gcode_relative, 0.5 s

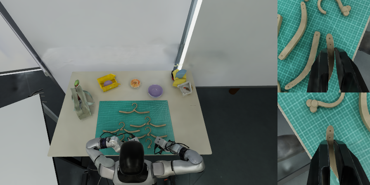R 170 -174 53, 24 40 -89, 86 -51 0, 9. L 176 -3 61, 24 -56 -79, -92 -38 -1, 9. Camera -107 -23 1179, 55 -1 -84, -1 -100 0

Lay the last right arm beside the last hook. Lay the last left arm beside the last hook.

T1 G91 G1 X-2.2 Y13.2 Z-10.7 A0.0 B0.0 C0.0 S0.0
T2 G91 G1 X-2.2 Y-33.6 Z-14.5 A0.2 B-0.2 C-0.2 S0.0
